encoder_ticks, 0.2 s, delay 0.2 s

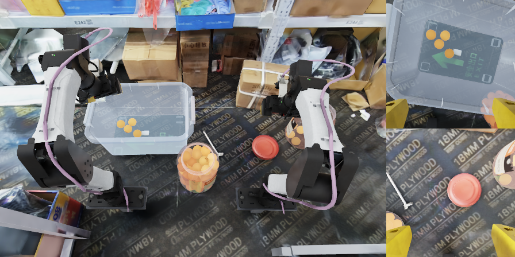R joints -10 72 63 -61 -3 -6, 270 -308 333, 35 -1 -94, -5 -100 -1, 73. L joints 8 79 84 -75 4 -9, 286 295 403, 35 -3 -94, 26 -96 12, 76. Camera -197 -12 1011, 50 1 -86, 1 -100 0
1939,2873,2769,1355,2019,1979,73,2138,2943,3004,1191,2098,1943,76

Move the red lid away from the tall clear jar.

1963,2882,2643,1521,2039,2024,63,2121,2974,2950,1259,2098,1805,69
